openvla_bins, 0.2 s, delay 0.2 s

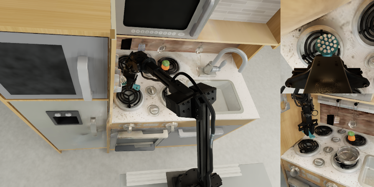R -36 -41 731, -17 48 86, 35 -79 50, 19. Camera 767, 16 -48 -86

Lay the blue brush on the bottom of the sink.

128 128 128 128 128 128 0
